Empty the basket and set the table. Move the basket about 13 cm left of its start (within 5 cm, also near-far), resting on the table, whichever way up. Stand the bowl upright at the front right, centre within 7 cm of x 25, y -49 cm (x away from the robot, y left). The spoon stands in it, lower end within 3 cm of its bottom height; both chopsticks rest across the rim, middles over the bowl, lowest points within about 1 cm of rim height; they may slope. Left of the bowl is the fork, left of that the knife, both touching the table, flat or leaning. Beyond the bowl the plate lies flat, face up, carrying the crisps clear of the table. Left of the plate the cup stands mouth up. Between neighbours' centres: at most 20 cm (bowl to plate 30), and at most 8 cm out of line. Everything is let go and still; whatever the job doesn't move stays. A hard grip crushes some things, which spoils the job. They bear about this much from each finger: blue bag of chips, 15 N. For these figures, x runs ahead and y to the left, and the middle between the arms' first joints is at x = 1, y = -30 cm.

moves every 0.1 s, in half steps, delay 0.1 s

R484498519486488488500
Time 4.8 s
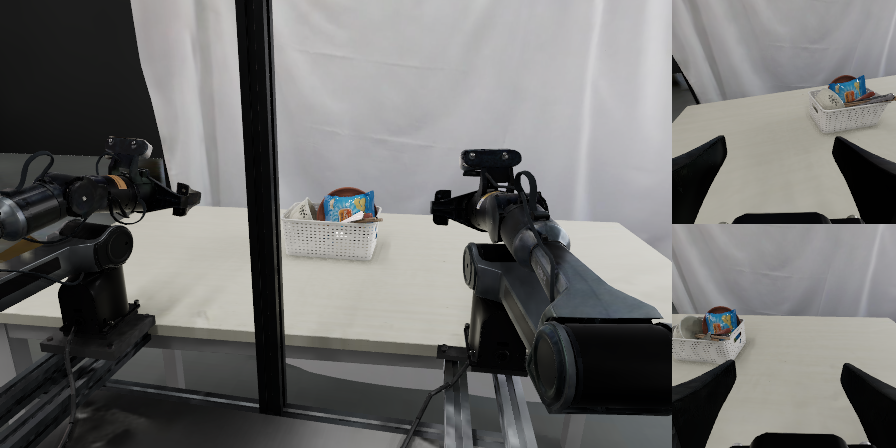C518 R559556448505524597600505494100 L426554467531522592594509466100

R471496538474478477500
R455488557463466465483
R444478570462460458483
R436482578461458452474
R429488580459458450481
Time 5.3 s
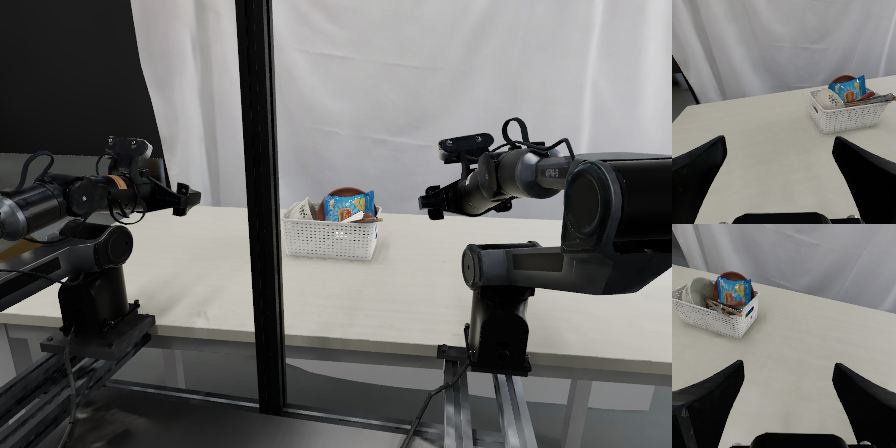C518 R553558454496545589599491509084 L426554467531522592594509466100

R422500580458462449472
R419510580457466447480
R411518579456468443471
R406522578458470441480
R406528575459470439483
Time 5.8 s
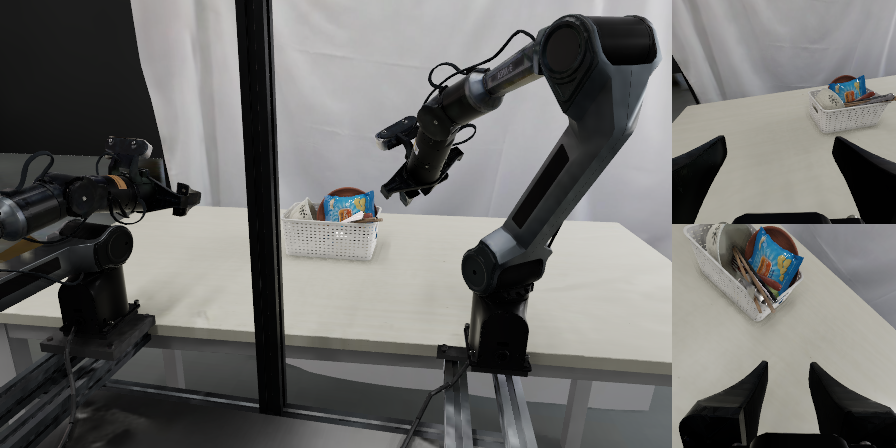C518 R535559473495575566582465546034 L426554467531522592594509466100

R409530572460472438492
R423540565460472438500
R436548558461474439500
R464536533474484460500
R485518513485492479500
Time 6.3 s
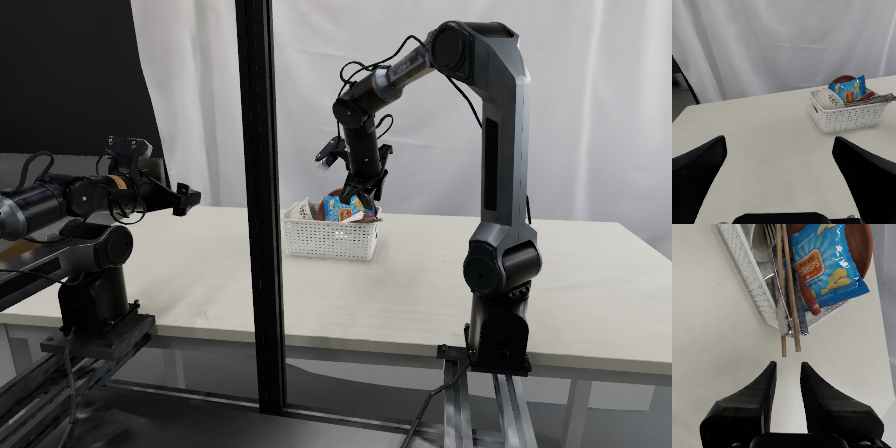C518 R518567488519588544552453571022 L426554467531522592594509466100

R497504500495498493500
hold
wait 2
R505518507
R511536512
R516548518
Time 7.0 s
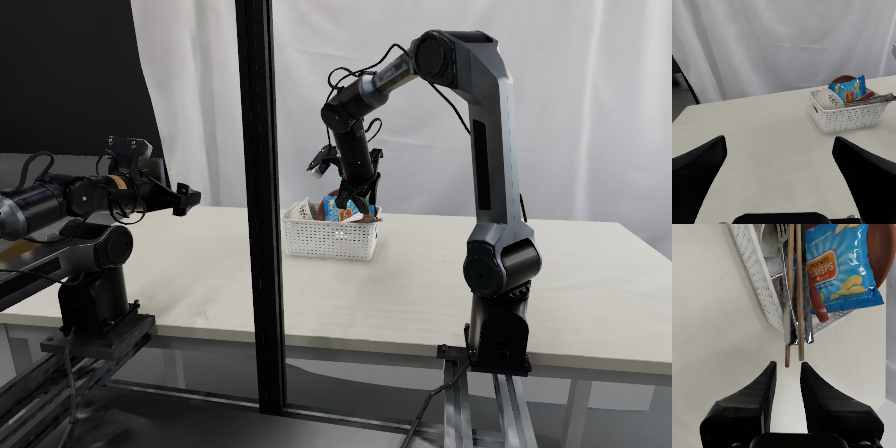C518 R517570489522589540548454575022 L426554467531522592594509466100

R516554523
R517550527
R517546527
R511532519
R508518511
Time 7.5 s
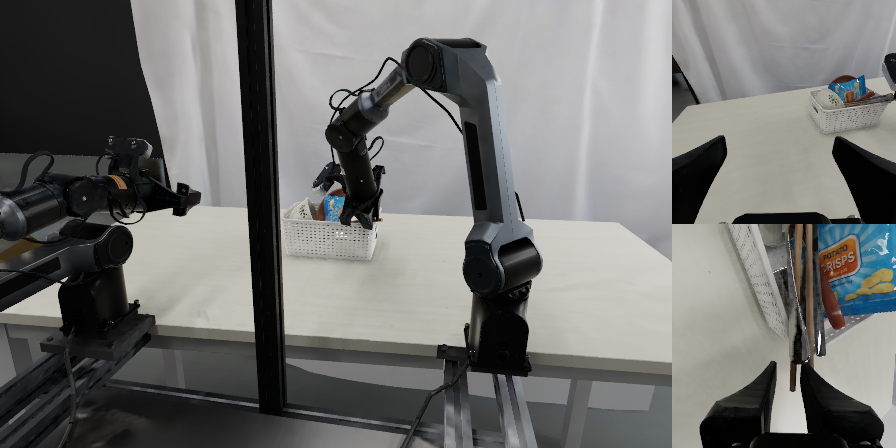C518 R519579492523589540547454575022 L426554467531522592594509466100

R506508505
R506506505
R506506505500502500479
R506504505500502500479
R508504504500502500492
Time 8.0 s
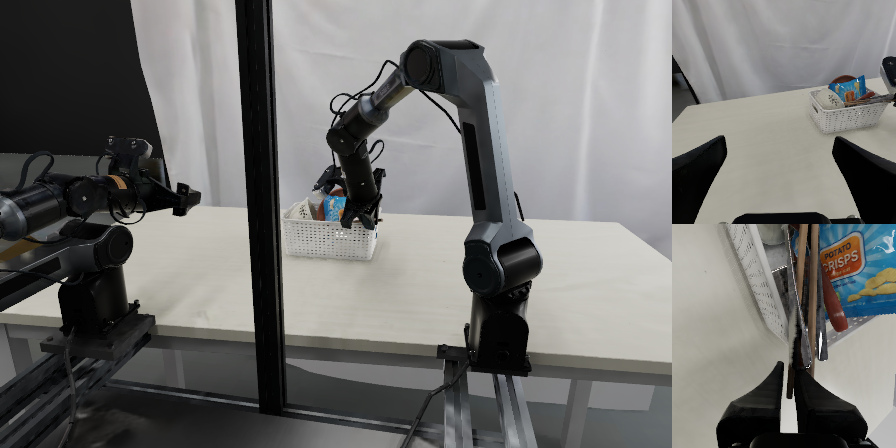C518 R519580493523589540547454575009 L426554467531522592594509466100

R504506502
R504506502
R504506502
R524496485
R543486467
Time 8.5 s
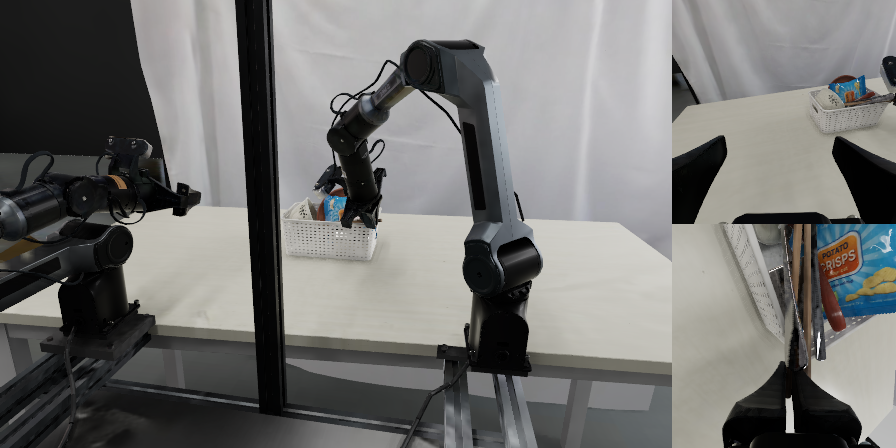C518 R519580493523589540548454575004 L426554467531522592594509466100

R560478450
R567474442
R560474450
R560474450
R559472448
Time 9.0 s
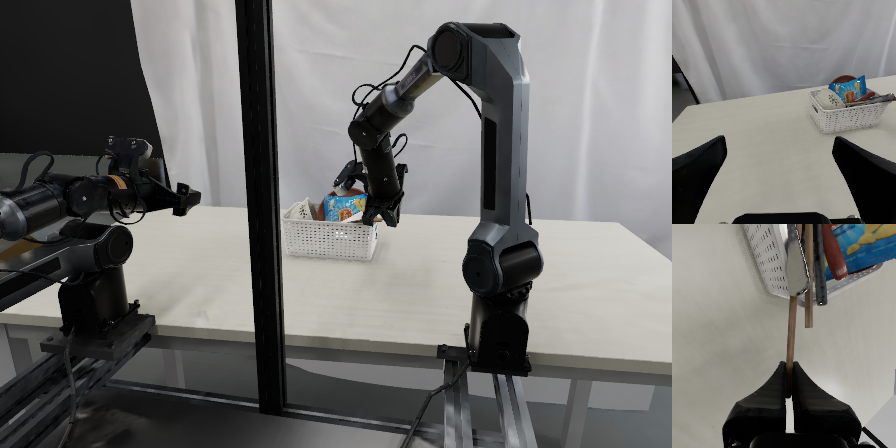C518 R529576484524589539548454575004 L426554467531522592594509466100

R561472444
R544480461
R544480461
R551478454
R558474446
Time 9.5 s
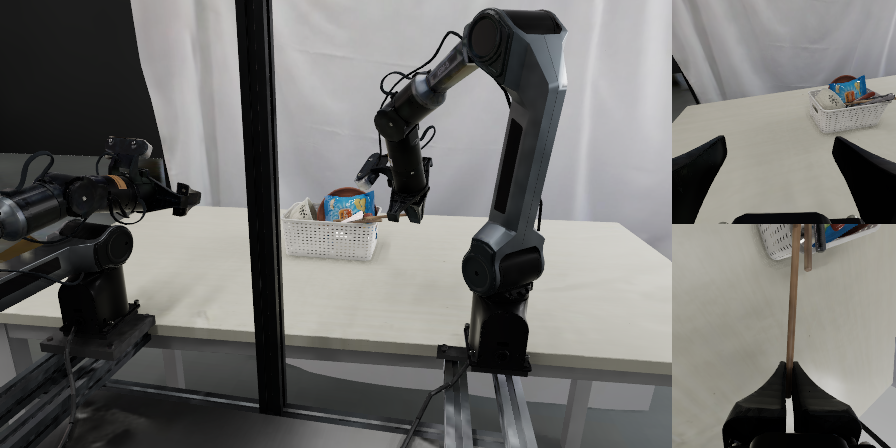C518 R541570474523589540548454575004 L426554467531522592594509466100

R546480457
R539484462
R536488464
R533488467
R531490471
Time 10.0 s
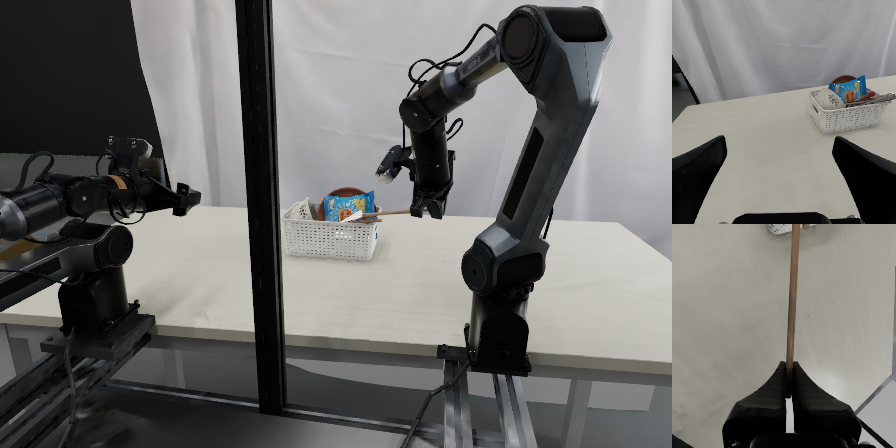C518 R549566467522589541548454574004 L426554467531522592594509466100

R524492475
R521494478
R518496480499500498497
R519496482
R517496483
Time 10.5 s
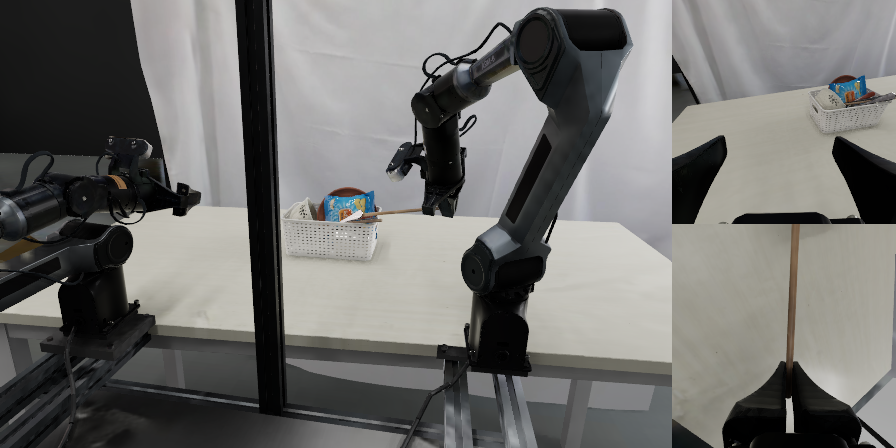C518 R553564463522589541548454575004 L426554467531522592594509466100

R517496483
R512498486
R509500489
R507502493
R505502494
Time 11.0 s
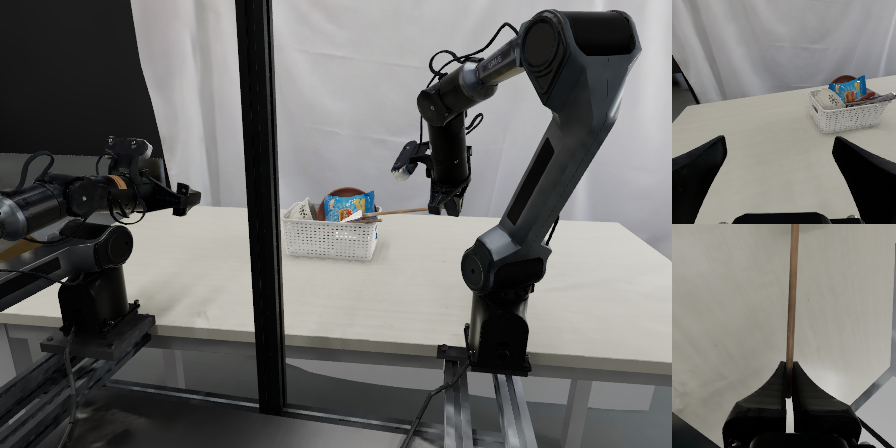C518 R555563461523589541547454575004 L426554467531522592594509466100

R505502494
R504502495
R504502495
R503502493
R503502493
R504502495
R504502495
R504502495
R504502495
R517500500497502512497
R532500507495504523497
R543502516494504536497
R544500530499504543497
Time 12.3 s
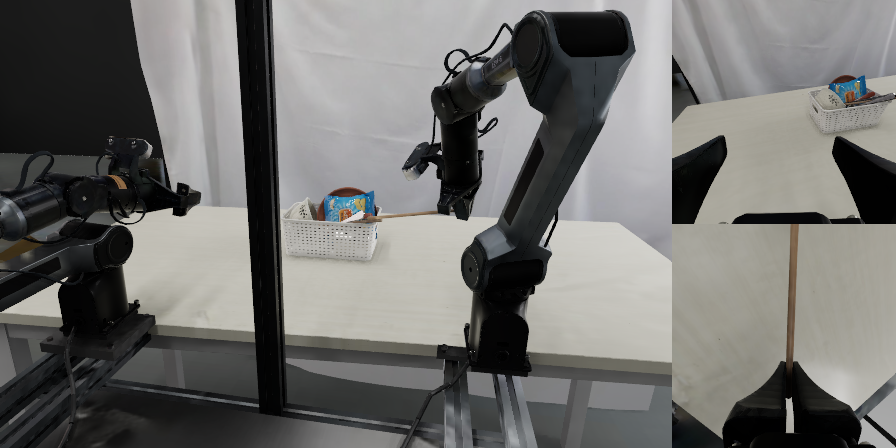C518 R560565460518592535553461575004 L426554467531522592594509466100

R548510537500502544497
R552524539498502546497
R554540538495502541497
R553552533491502536497
R546552526489502530497
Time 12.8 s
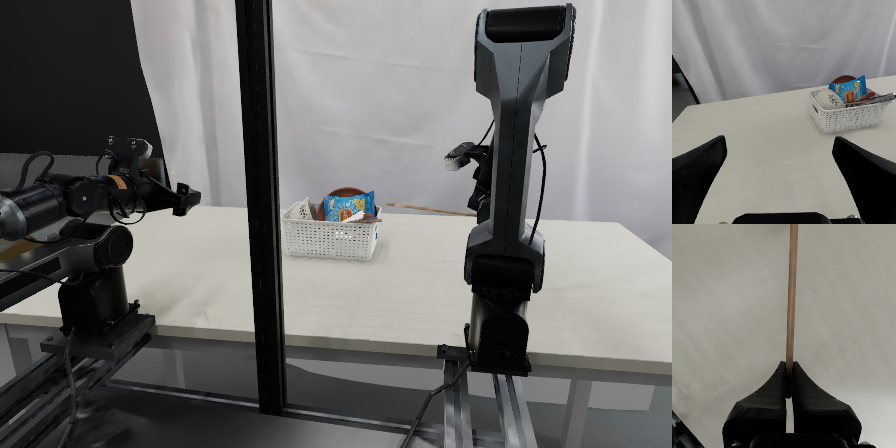C518 R569569464492595531565481574004 L426554467531522592594509466100

R542558521487500527497
R543562519487500524497
R546566519486500522497
R532546514490500517497
R528546512490500517497
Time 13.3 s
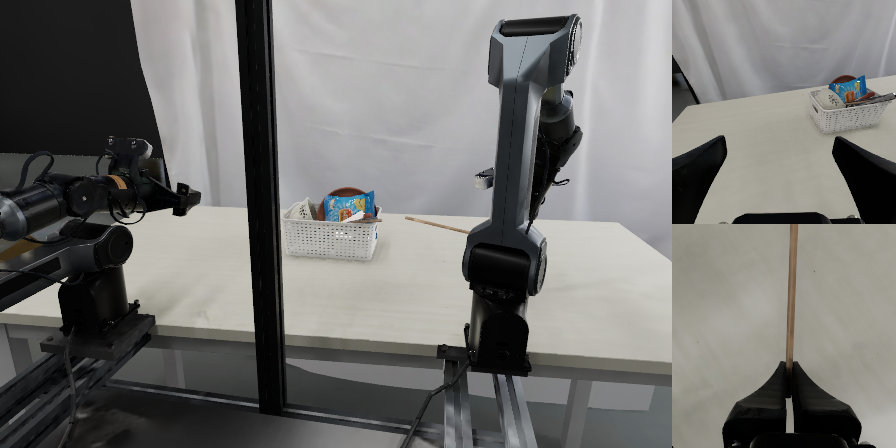C518 R580584468474594521568502573004 L426554467531522592594509466100

R526548509490500517497
R527552507488500518497
R525546507490500517497
R515528507494500512497
R506524505499498508497
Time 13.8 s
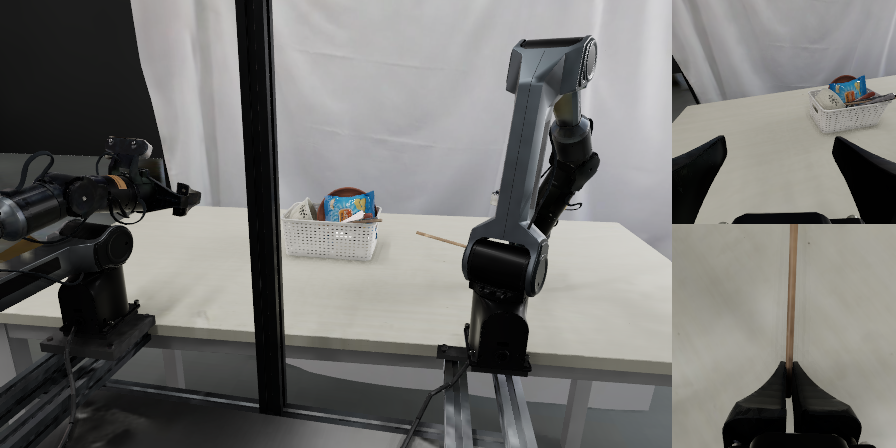C518 R585593469465593515568514572004 L426554467531522592594509466100

R502522503
R502524503
R503522505500500503497
R503522505
R506520505
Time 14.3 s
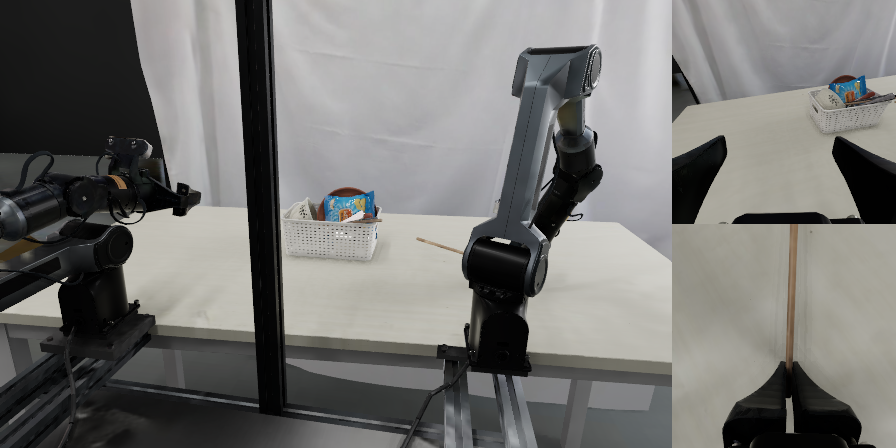C518 R585598469461591513567518572004 L426554467531522592594509466100

R506520505
R506520505
R506514505
R503508505
R502504503
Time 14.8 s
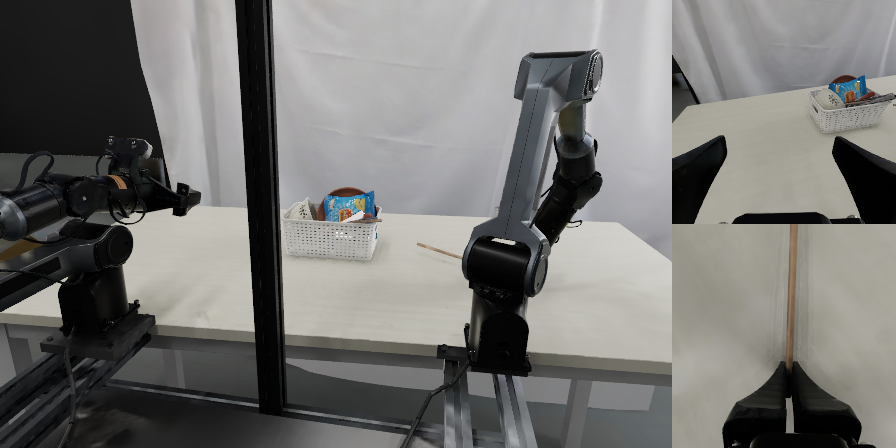C518 R586601469461591513567518572004 L426554467531522592594509466100

R502504503
R502504503
R502504503
R502504503
hold
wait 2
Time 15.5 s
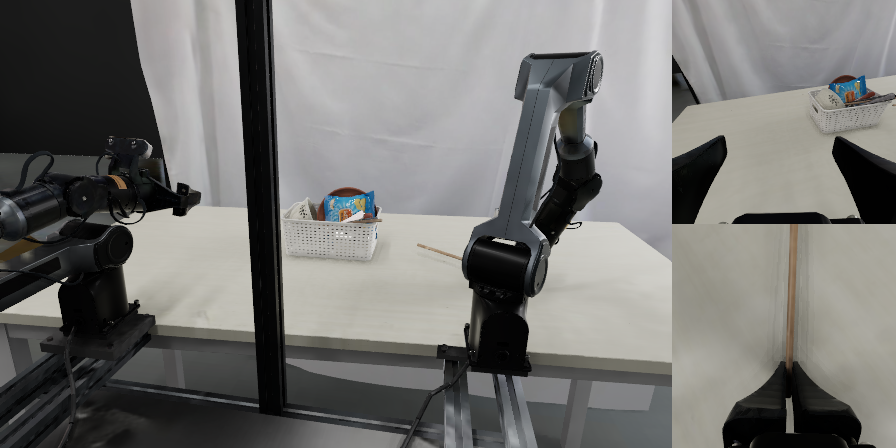C518 R586602470461591513567518572004 L426554467531522592594509466100

hold
R503500500500500500514
R501498502500500500513
R501498502500500500510
hold
hold
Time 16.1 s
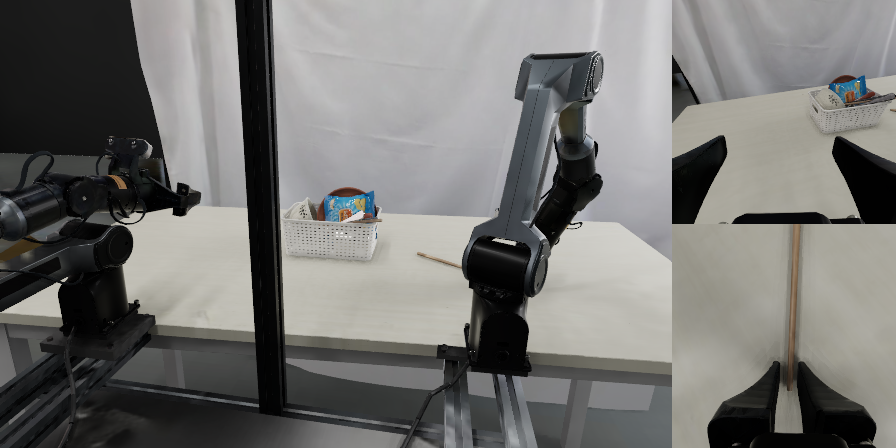C518 R586602470461591513567518572016 L426554467531522592594509466100

hold
R500470500
R499442498
R469418505502496489500
R442410512505492477500
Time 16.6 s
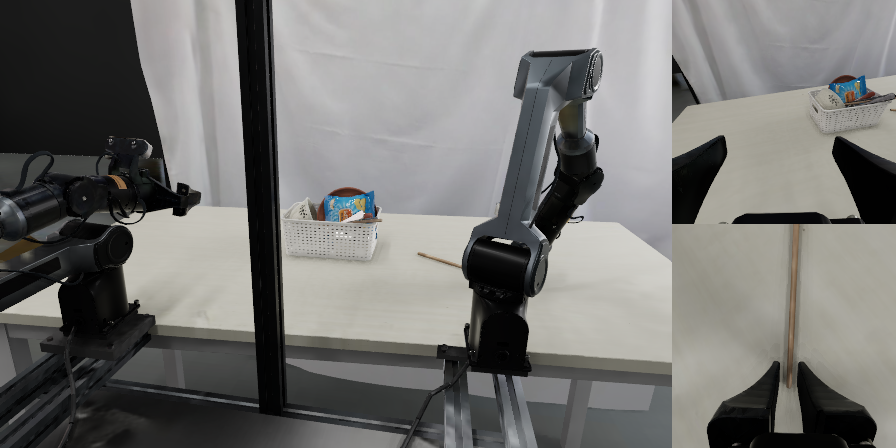C518 R587597471462591514567517572016 L426554467531522592594509466100

R408420519508488470500
R385434521508488470500
R380446525508490470506
R381450526509492469506
R381454526512492469506
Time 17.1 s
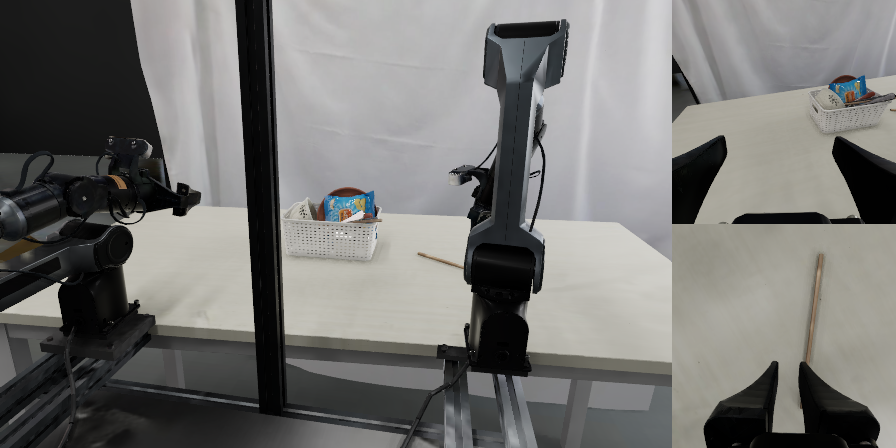C518 R570582475477596517563502578019 L426554467531522592594509466100

R381456526513492471500
R379456527516492471500
R380452532519492472500
R379450537522492472505
R378450536523492471505
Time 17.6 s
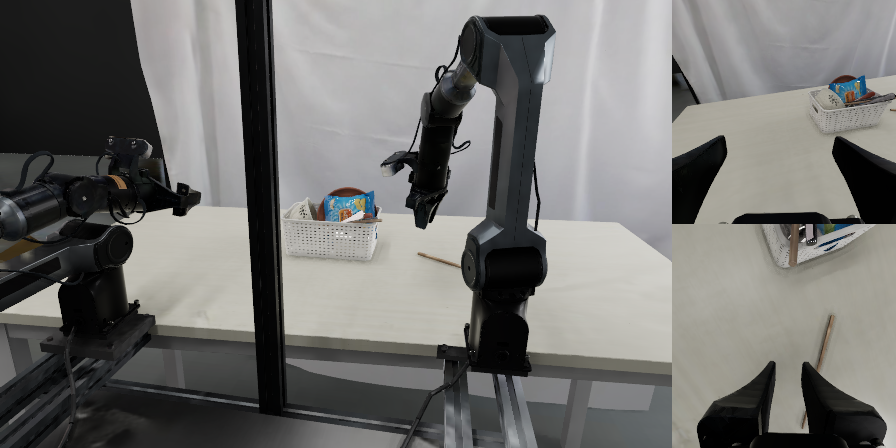C518 R542574481497597523554482582025 L426554467531522592594509466100

R377462531522492469500
R379470527520492466500
R388484533522492462500
R398494539527492459500
R438498527521496470500
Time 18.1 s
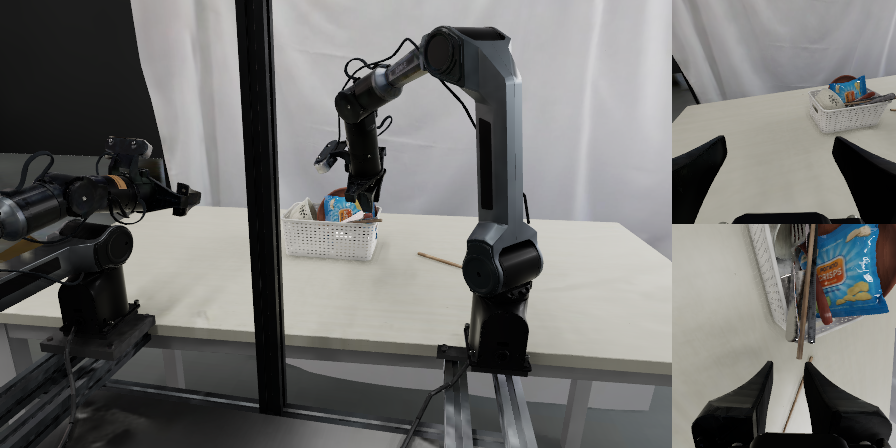C518 R516568489516591538540459582028 L426554467531522592594509466100

R474498516513498483500
R499494506505502494500
R505492504
R502492503
R502494503
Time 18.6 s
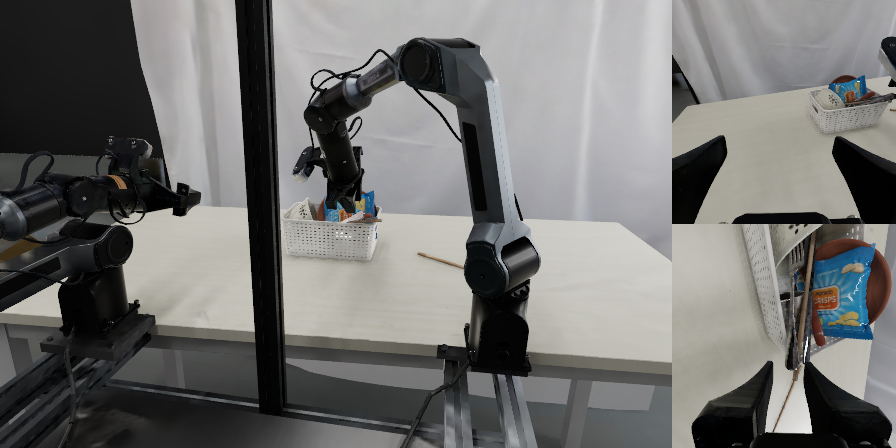C518 R510568492523587544534451580028 L426554467531522592594509466100

R502494503
R504494502
R503494500
R503494500
R503494500
R501494502
R504494502
R504496502
R501496502
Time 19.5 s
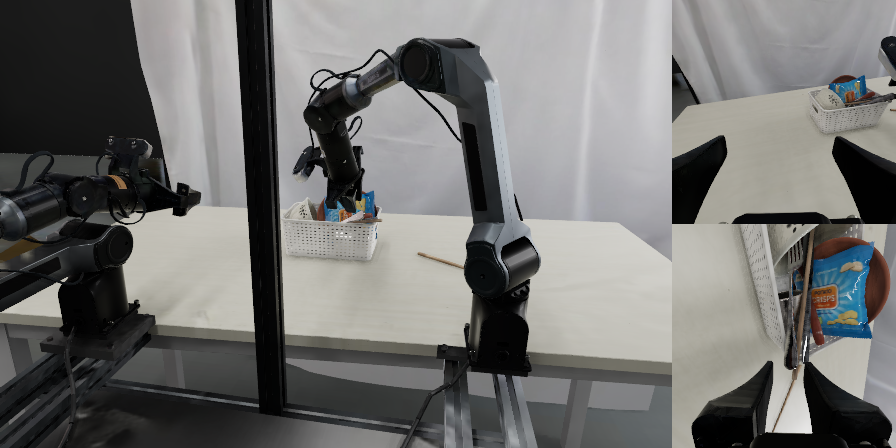C518 R510568492524587544534450580028 L426554467531522592594509466100

R501496502
R507520517
R515544531
R521558539
R521562539
R513542525
R507522513
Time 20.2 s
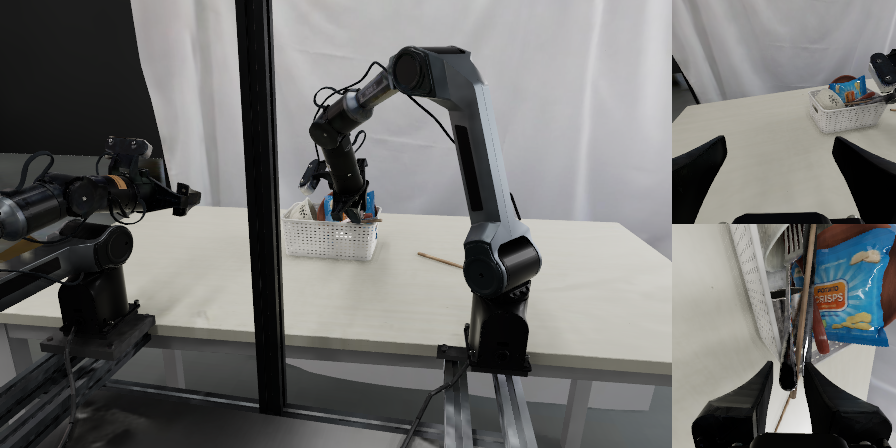C518 R513577497525586544534450580028 L426554467531522592594509466100

R501508504
R500504503
R501504502503498500472
R501504502503498500472
R501504502502498499485
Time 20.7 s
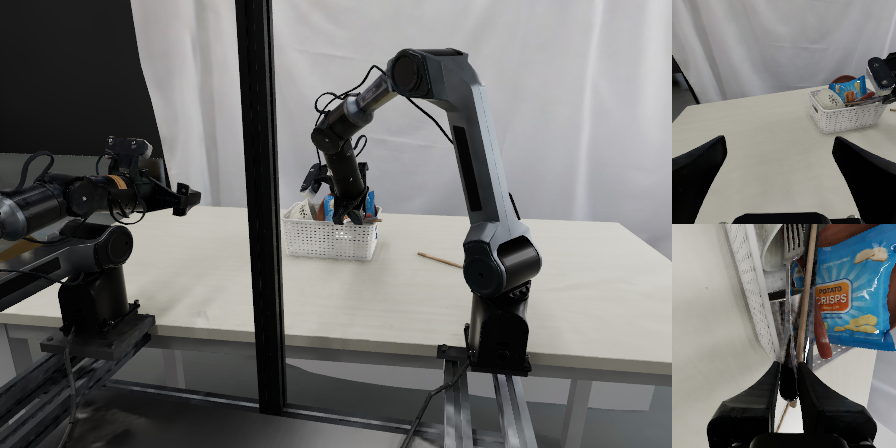C518 R513578498525586544534450579016 L426554467531522592594509466100

R503502500502498499485
R503502500502500499485
R512490486
R523476474
R532464459
R535458456
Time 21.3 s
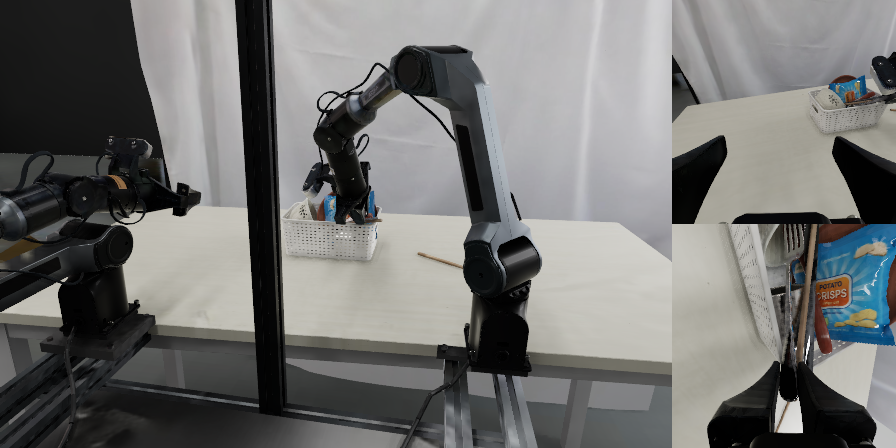C518 R514577497525586544534450579016 L426554467531522592594509466100

R536454454
R535454453
R523468466
R512482479
R505494489
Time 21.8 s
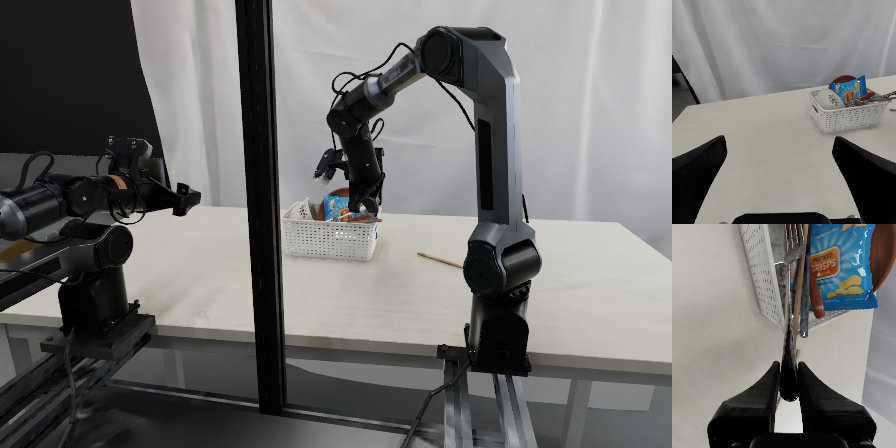C518 R521569489525586545534448578016 L426554467531522592594509466100

R504498492
R503498493
R503498493
R503498493
R503498493
R503498493
R501498494
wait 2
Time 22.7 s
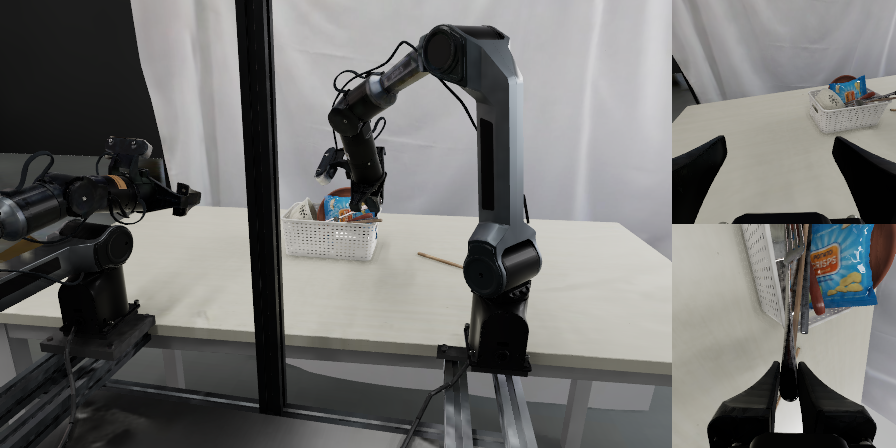C518 R521568488525586545534448579016 L426554467531522592594509466100

hold
R503488480505508507490
R506474464510518515490
R505468442516530523490
R504468430519536526490
R501478423519538526490
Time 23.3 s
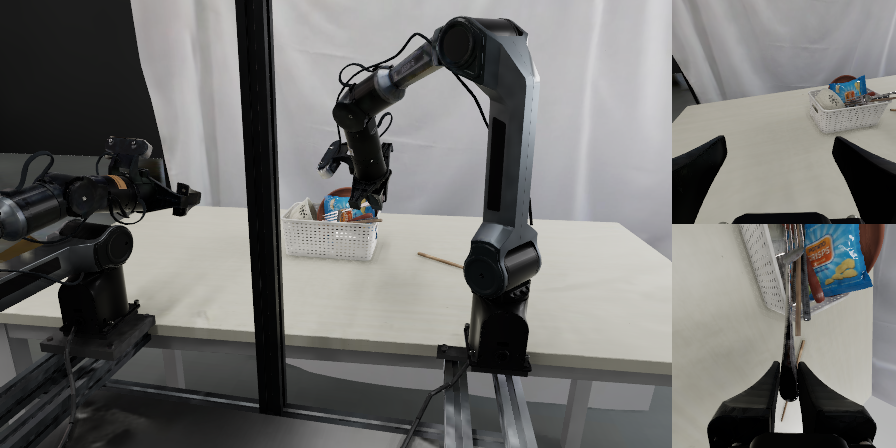C518 R522565481523585547546448572016 L426554467531522592594509466100

R501488418516538523490
R499494444512528516490
R499502444510530515490
R496508436510532517490
R496508446510528515490
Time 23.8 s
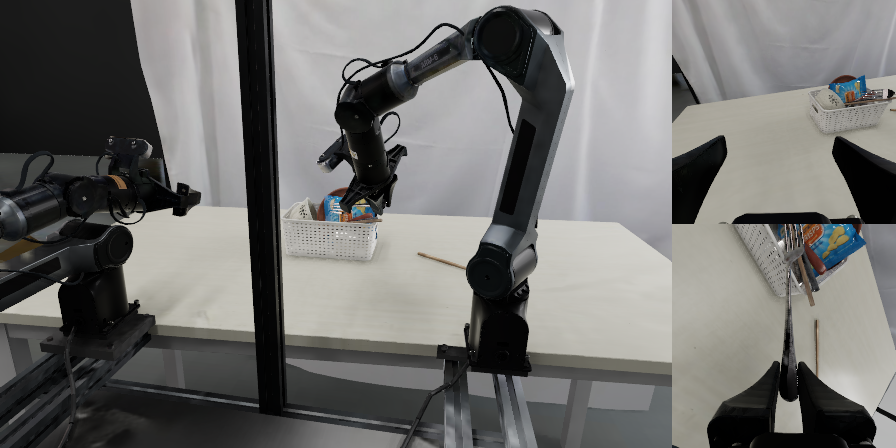C518 R522563468522584549565450557016 L426554467531522592594509466100

R494514443509530516490
R492520437509534516490
R494518450508528514490
R494526450508532514490
R491534443507534517490
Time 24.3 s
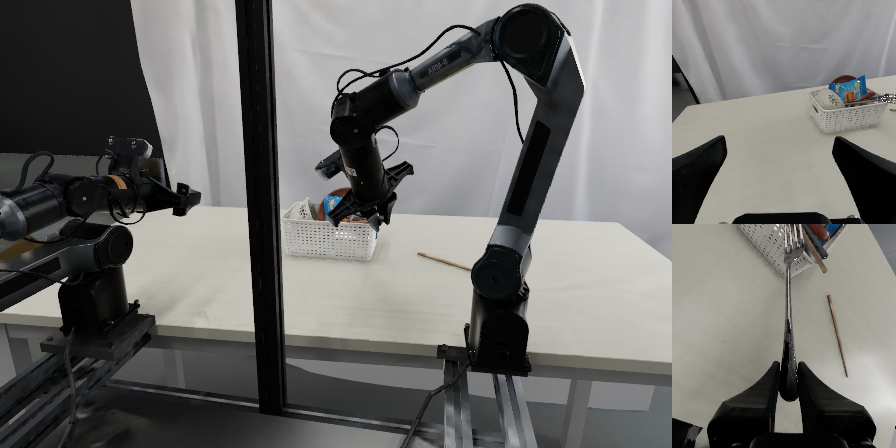C518 R520567453523584549581456537016 L426554467531522592594509466100

R492528454505528514490
R492540454502532513490
R491554453502536513490
R493546463501530509490
R490556465503532510490
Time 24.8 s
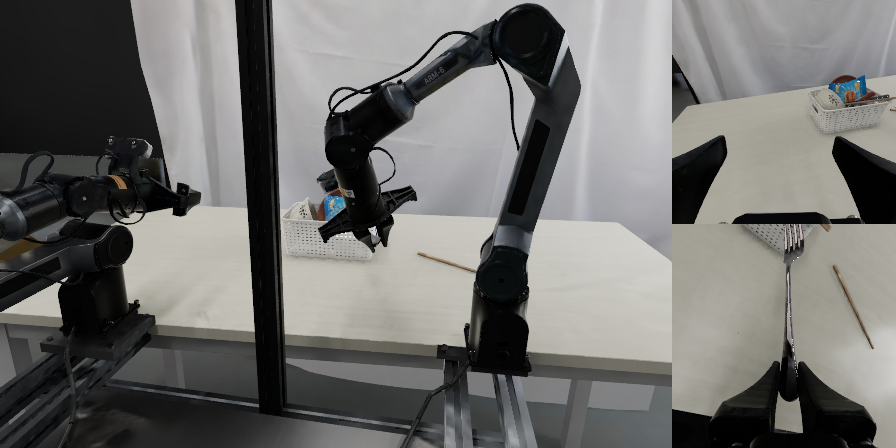C518 R518573445524585547591463520016 L426554467531522592594509466100

R486566466502534513490
R487556472501528512490
R489556478501528512490
R490554483501526512490
R491556484500526510490
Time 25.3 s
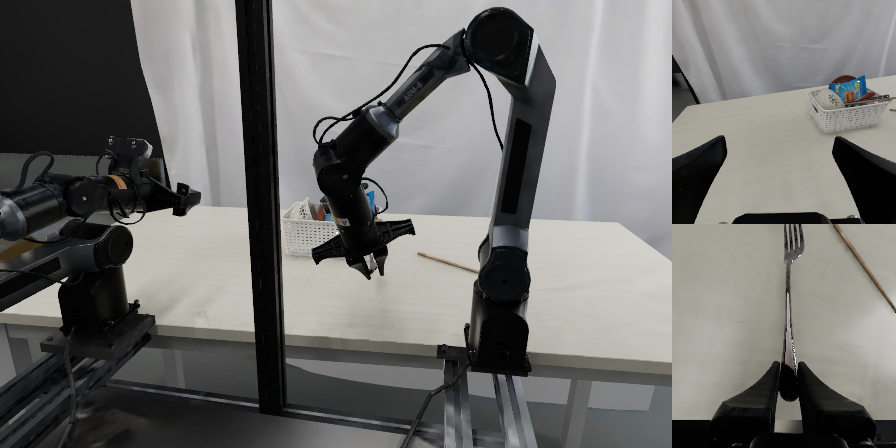C518 R517584438528586543595470498016 L426554467531522592594509466100

R493544487500520507490
R494538492501512504490
R497534495501506502490
R499532496
R499528498
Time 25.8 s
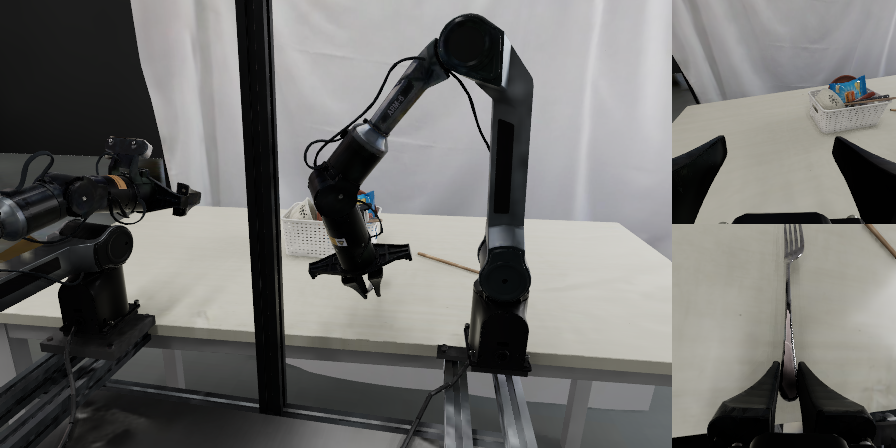C518 R516591436529587539596475486016 L426554467531522592594509466100

R498524501
R498524501
R498524501502500499490
R500522500
R500516500
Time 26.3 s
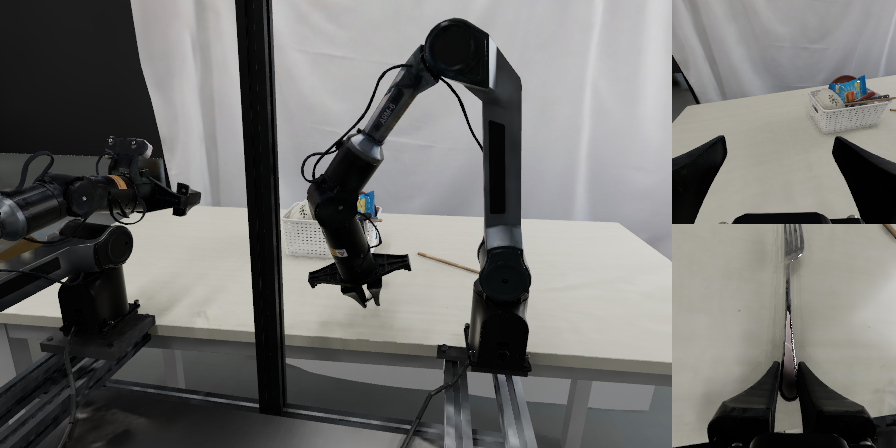C518 R516595436529587539596475485016 L426554467531522592594509466100

R501510502
R501508502
R501508502
R501508502
R503506500
R503506500
R501506502
R501506502
R501506502
R501506502
R501506502
R501506502
R500504500
